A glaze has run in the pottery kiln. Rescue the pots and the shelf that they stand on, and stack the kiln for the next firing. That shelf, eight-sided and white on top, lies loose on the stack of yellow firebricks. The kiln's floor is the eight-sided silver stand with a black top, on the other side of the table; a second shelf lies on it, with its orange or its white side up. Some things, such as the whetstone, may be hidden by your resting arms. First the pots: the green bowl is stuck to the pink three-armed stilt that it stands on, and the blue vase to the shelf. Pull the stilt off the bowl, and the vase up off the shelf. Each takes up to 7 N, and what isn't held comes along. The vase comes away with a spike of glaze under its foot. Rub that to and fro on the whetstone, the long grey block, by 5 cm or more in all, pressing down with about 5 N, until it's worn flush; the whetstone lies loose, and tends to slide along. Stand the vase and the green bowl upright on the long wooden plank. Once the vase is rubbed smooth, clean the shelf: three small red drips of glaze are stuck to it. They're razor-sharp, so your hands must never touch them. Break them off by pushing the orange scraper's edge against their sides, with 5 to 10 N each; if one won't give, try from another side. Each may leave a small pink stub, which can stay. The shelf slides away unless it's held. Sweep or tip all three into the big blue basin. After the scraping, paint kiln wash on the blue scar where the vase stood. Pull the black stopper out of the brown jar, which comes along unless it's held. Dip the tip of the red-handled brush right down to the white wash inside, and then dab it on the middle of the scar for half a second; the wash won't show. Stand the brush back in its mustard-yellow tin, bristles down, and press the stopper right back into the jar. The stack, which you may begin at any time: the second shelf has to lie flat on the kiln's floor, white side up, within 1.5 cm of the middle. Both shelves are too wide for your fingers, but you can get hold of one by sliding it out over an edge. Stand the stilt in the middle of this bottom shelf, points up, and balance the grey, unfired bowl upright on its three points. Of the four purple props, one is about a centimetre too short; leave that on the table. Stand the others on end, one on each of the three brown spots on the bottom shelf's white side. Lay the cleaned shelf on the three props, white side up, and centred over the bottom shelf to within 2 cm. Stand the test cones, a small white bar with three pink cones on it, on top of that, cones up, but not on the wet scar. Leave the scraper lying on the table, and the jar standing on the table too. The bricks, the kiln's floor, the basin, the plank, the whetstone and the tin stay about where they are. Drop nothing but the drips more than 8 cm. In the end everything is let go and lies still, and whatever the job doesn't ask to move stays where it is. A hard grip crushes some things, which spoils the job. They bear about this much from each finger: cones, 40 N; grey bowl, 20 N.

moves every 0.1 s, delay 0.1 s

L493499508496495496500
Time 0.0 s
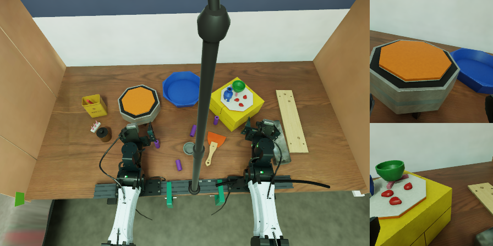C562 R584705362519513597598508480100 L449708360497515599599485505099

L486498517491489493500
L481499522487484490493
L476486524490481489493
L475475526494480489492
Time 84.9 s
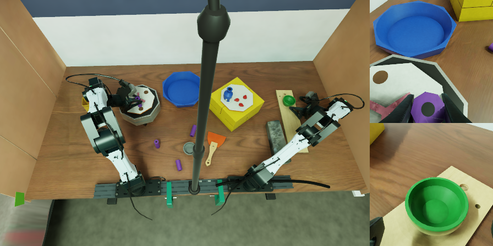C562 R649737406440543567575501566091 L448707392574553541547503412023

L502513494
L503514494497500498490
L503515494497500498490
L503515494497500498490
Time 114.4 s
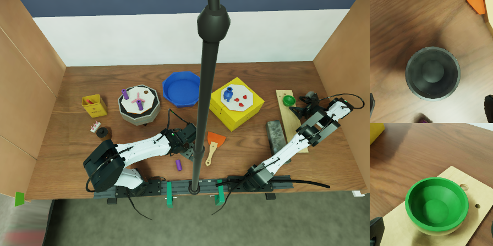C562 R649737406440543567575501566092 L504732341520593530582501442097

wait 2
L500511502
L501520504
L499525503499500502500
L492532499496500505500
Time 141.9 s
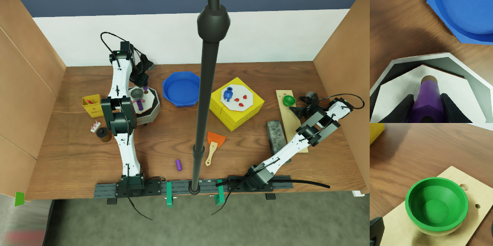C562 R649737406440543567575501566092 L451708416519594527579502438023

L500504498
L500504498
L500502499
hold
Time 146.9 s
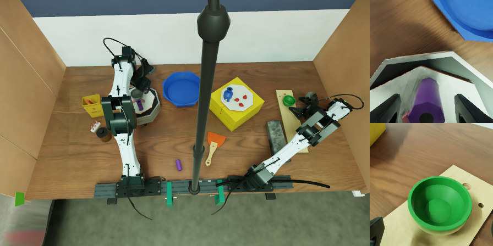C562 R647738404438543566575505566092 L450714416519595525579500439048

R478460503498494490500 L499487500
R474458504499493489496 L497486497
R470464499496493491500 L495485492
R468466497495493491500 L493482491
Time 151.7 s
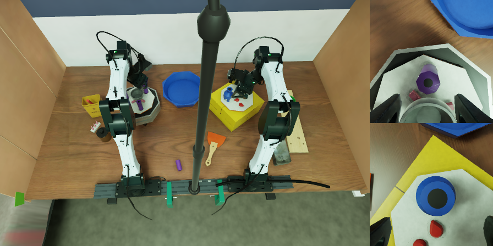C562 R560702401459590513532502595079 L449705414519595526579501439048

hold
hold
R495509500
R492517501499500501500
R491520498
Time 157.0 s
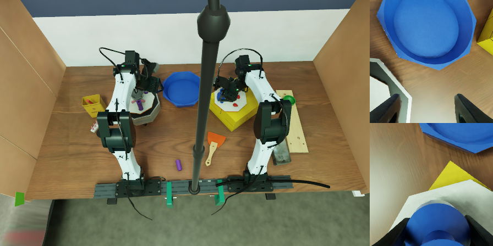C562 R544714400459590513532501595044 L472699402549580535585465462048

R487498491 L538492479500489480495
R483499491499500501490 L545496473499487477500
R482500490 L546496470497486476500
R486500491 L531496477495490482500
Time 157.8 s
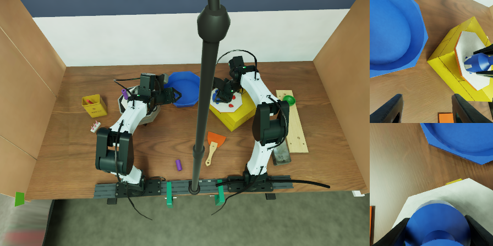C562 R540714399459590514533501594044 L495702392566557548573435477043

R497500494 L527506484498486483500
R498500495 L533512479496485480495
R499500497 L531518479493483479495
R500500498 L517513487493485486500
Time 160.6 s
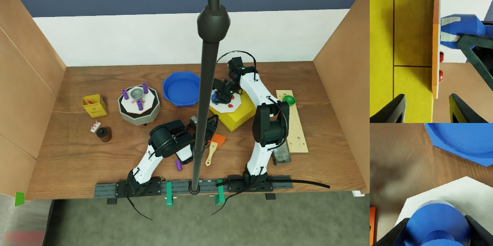C562 R538714398459590513532501595044 L538722376553504585505400502039

L501492501502497497500
L502492501502497497500
L502494501
L501497500
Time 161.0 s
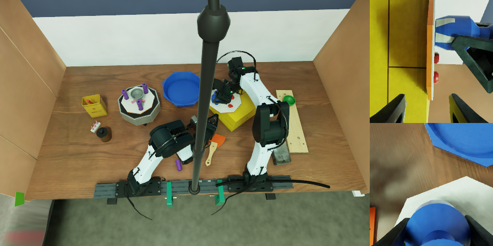C562 R538714398459590513532501595044 L539720377552502586502400501039

hold
hold
hold
hold
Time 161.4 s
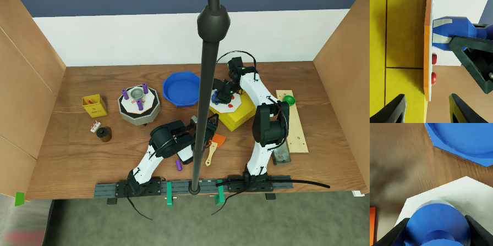C562 R538714398459590513532501595044 L538720377551501586502400501039

L504502504500494499500
L507504508500488498500
L508504513500489498500
L503504518499492500500
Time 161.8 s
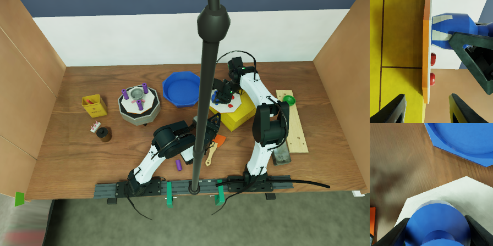C562 R538714398459590513532501595044 L542720378545499589499400499039

L498503515499495501500
L500502513
L499503515
L499504517
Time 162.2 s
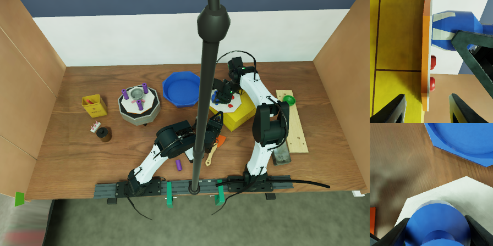C562 R538714398459590513532501595044 L544720381543499590499400499039

L498503514
L499503512
L500503512
L500503511
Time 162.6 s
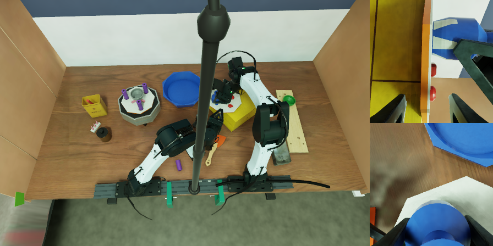C562 R538714398459590513532501595044 L544720384541499591499400499039

L500503509
L500504508
L500504508
L500504508
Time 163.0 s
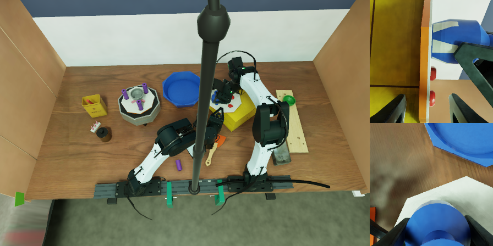C562 R538714398459590513532501595044 L545720386540499592499400499039

L500503506
L500503505
L499504505
L499504504
L499504504
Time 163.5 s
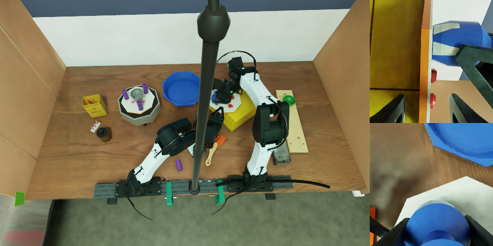C562 R538714398459590513532501595044 L545720387540499592499400499039

L500503503
L501502502
L501501501
hold
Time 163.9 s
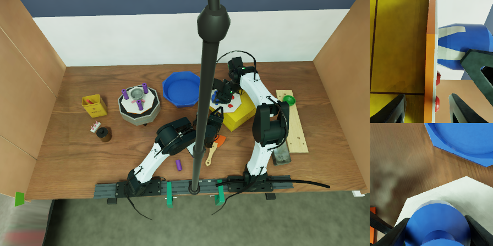C562 R538714398459590513532501595044 L545721387541500591500400500039

hold
hold
L499500500500500500461
L499500500500500500461
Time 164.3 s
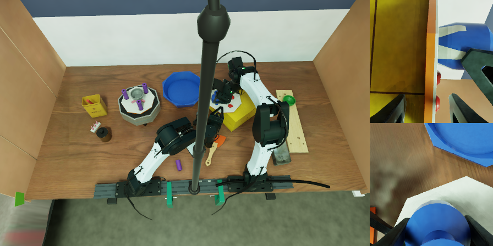C562 R538714398459590513532501595044 L545721387541500591500400500014

L499500500500500500486
L499501500499500501493
L499501500499500501493
L499501500500500500493
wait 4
R500494500
R500489500
R500484501
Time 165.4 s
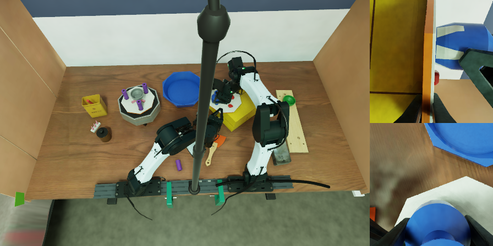C562 R539714398459590513532501595044 L545720387542500591499400500008

R499478501
R496473502 L497501501
R494469503503499504490 L495501503499497500493
R492471503503499505490 L494503503499496501493
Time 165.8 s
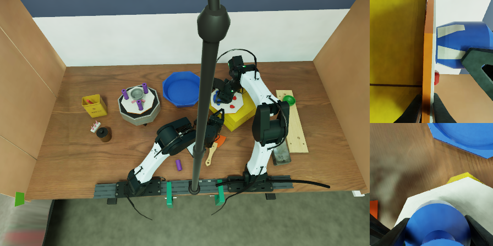C562 R540712396462592509533505594044 L547720386545500589500400500008

R494478506505499504490 L494501503499496500493
R496481509506499502490 L494501503499496500493
R497483509506499501490 L494501503499496500493
R497484509506500501490 L495501503500497500493
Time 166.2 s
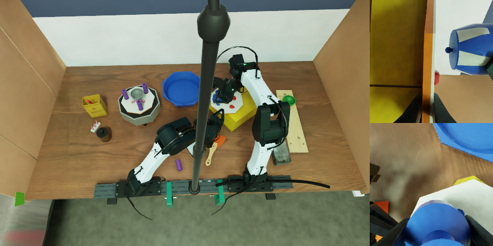C562 R539710395460591508533507594044 L546720387544500590500400500008

R497485509506500501490 L496500502
R498488507505500501490 L497501501
R498491505504500501490 L498501500
R498493503
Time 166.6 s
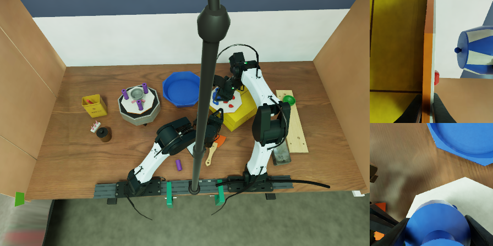C562 R539708397459591511533504594044 L545720387542500591500400500008

R499495501
R499495501
R499496500
R499497500
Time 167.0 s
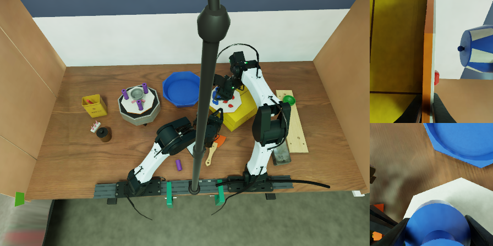C562 R539707398459590512533503594044 L545720388541500591500400500008

L502501498
L503501497
L503501497
L502501498
R513500492499507500490 L502501498
R526501485499514500490 L502501498
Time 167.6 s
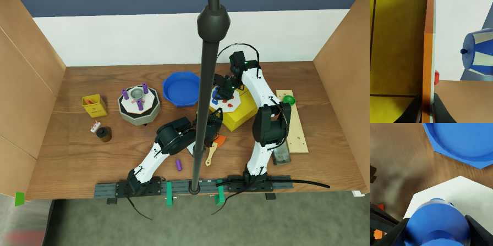C562 R539706398458590514533501594044 L544720388541500591500400500008

R529504481497515500490 L502501498
R536508479495519499490 L503501498
R539514479494522498490 L503501498
R544516475493526498490 L503501498
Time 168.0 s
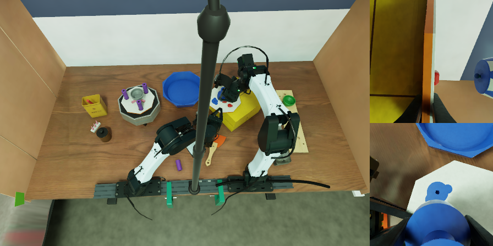C562 R546703392459589522548500588044 L544721388541500591500400500008

R546515476494527498490 L502501498
R546515476494528498490 L502501498
R546518475494528498490 L502501499
R546520474493528498490 L501501499
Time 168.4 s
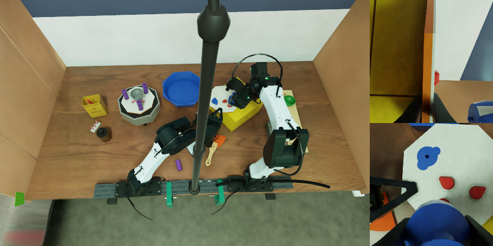C562 R559702386465588532569501572044 L544721388541500591499400500008

R546520474493528498490 L501501499
R546521475493528498490 L501501499
R546522475493528498490
R545524475493528499490
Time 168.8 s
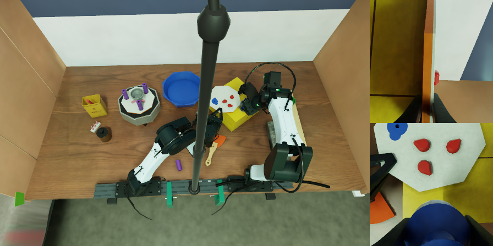C562 R572703379475588540586502551044 L544721388541500591499400500008

R545525474493527499490
R544527473493527499490
R544528473493527499490
R543530473493527499490
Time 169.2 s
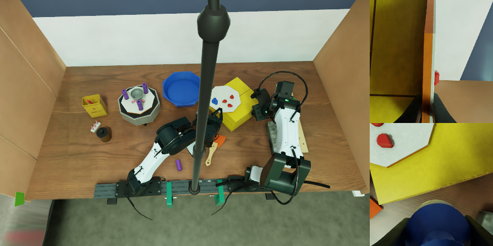C562 R585706372486588545597502526044 L544721388541500591499400500008

R542531472493527500490
R541533472493527500490
R540534471493527500490
R539535472493527500490
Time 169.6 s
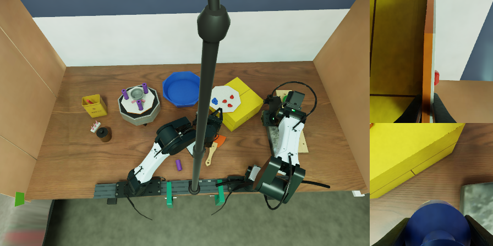C562 R597711366498588548600502499044 L544721388541500591499400500008

R538536471493527501490
R526530477493520501490
R522530478492518502490
R522529480493517501490
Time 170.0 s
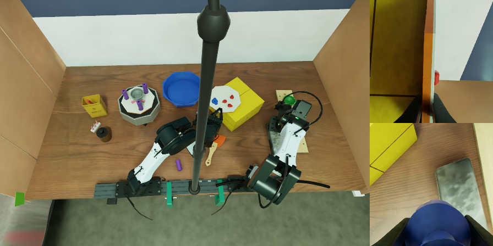C562 R606716362507588547598503479044 L544721388541500591499400500008

R523531479493518501490
R516529481492514502490
R513528481492512502490
R513528483492511502490
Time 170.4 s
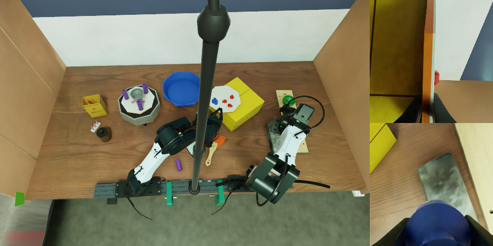C562 R611719360513587547594503467044 L544721388541500591499400500008

R513529482492511502490
R511529482492511503490
R510528482492510503490
R509527483492510502490
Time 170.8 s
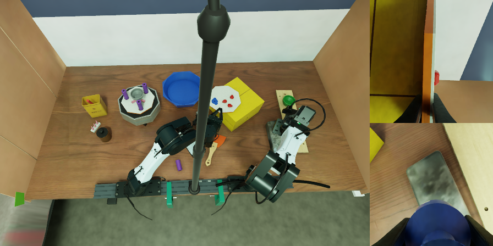C562 R614721359517587546592504460044 L544721388541500591499400500008

R509527483492509502490
R508527483492509502490
R506525483491507503490
R504524484491506503490
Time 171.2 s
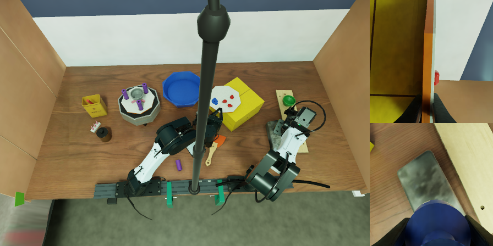C562 R616722359519587546590504456044 L544721388541500591499400500008

R503522485492505502490
R503521485492504502490
R502521485492504502490
R502521485492504502490
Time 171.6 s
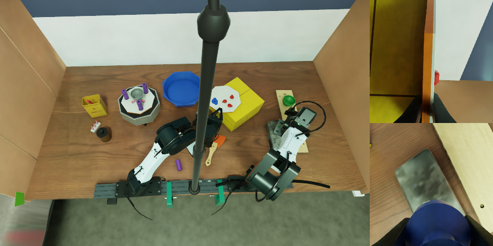C562 R617724357519588543589504454044 L544721388541500591499400500008

R502517488493503502490
R502510493496502501490
R501505496
R499502498
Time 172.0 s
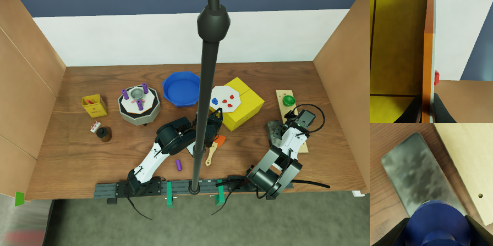C562 R617728355519590539587502452044 L544721388541500591499400500008

hold
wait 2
R500505497
R501510493
R501513490
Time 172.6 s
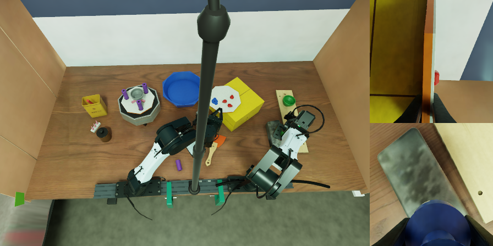C562 R617730353519591538587502450044 L544721388541500591499400500008

R501513491
R500507503501497499490
R498503514502497499490
R497501522502497499490
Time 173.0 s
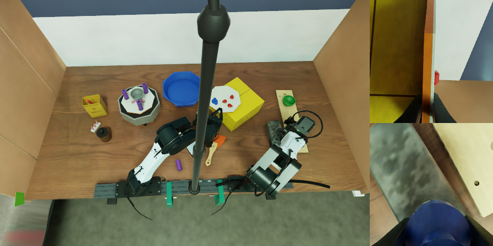C562 R619733352520591537586501450044 L544721388541500591499400500008

R496501524
R496501525
R497500526
R498499510
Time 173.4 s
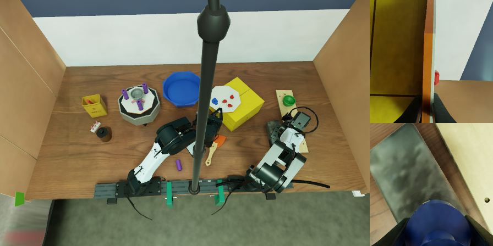C562 R618735358521590537587500451044 L544721388541500591499400500008

R499498494
R500498482
R499499475
R498499475
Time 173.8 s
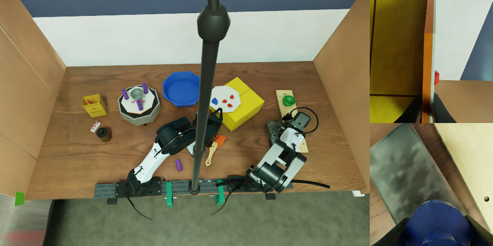C562 R619735353522591536586500448044 L544721388541500591499400500008

R497499476501496501490
R495499496501495501490
R494499515502495500490
R494500527502496501490
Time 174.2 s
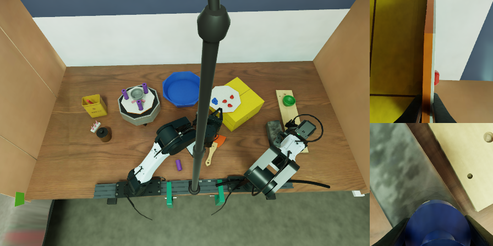C562 R619735349522591537586500449044 L544721388541500591499400500008

R494500531501497501490
R495500531
R496500530
R498501512
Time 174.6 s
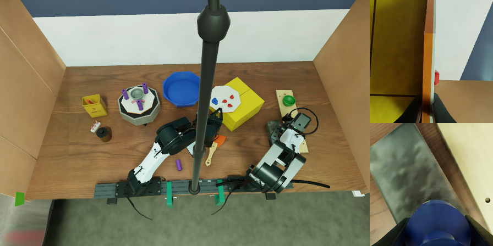C562 R618735358520590538588501452044 L544721388541500591499400500008

R499501493
R500502480
R499502473
R497503472
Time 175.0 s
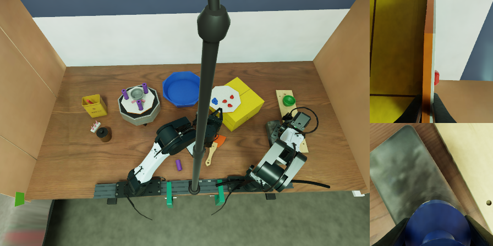C562 R619735354521590538586501449044 L544721388541500591499400500008

R496503473500497501490
R494503491500496501490
R493504508500495501490
R492504519500496502490
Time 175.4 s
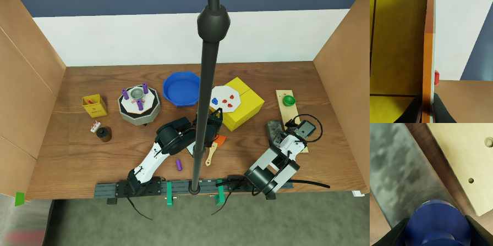C562 R620735349522590538586501448044 L544721388541500591499400500008

R493504524499497502490
R492504526499499503490
R493504526499500503490
R494505511
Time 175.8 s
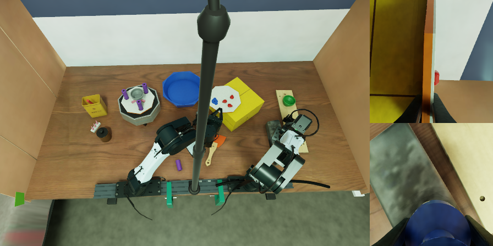C562 R619735357522590539587500451044 L544721388541500591499400500008

R496506496
R496506487
R495506484
R495506483498498502490
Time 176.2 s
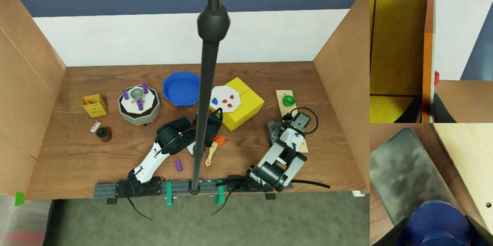C562 R619735356522589540586501450044 L544721388541500591499400500008

R494506487498498502490
R494506489498497502490
R494507488498498502490
R494507486498498502490
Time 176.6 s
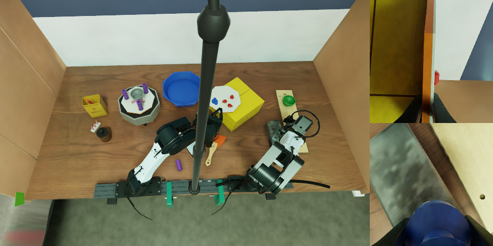C562 R619735354522589540587502450044 L544721388541500591499400500008

R494507486498498502490
R494507487497498502490
R493507490497498502490
R493507492497498502490
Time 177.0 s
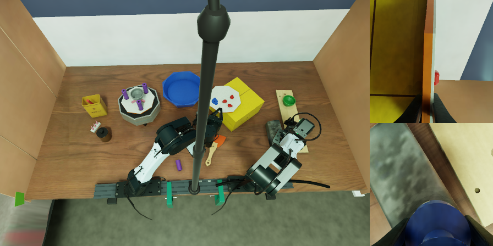C562 R620735351522589540587501450044 L544721388541500591499400500008

R493507494498498502490
R493507494498498502490
R493507494498498502490
R493507494498499503490
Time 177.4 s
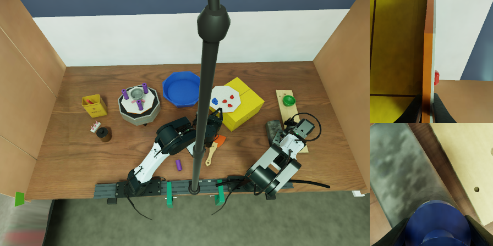C562 R619735351522589540587501451044 L544721388541500591499400500008

R494507495498499503490
R495506496498499502490
R496506496
R496506496
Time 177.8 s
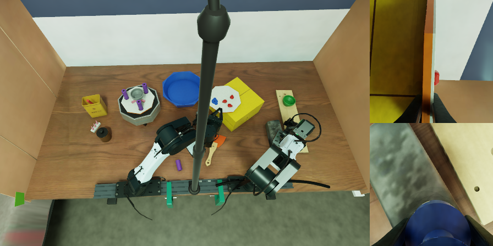C562 R619735351522589541588501452044 L544721388541500591499400500008

R496506497
R496506497
R496506497
R496506497
R496506497
R496506497
R496506497
R496506497
R499495500499500501490
R502485504500500500490
R503479505
